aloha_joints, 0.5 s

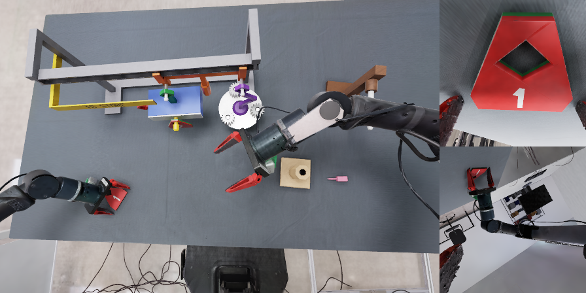R joints 30 145 -71 -128 45 -44, 327 11 263, -45 83 -34, -84 -26 48, 97. L joints -5 105 -72 -11 60 -80, 233 393 13, -26 -41 -88, 84 -54 0, 95. Camera 304 -8 717, 15 7 -99, -2 -100 -7
[-0.089, 1.825, -1.259, -0.184, 1.041, -1.394, 0.96, 0.515, 2.533, -1.231, -2.235, 0.780, -0.761, 0.99]

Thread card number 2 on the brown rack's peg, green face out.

[-0.136, 1.872, -0.843, 0.186, 1.197, -1.780, 0.97, 0.515, 2.533, -1.231, -2.235, 0.780, -0.761, 1.00]
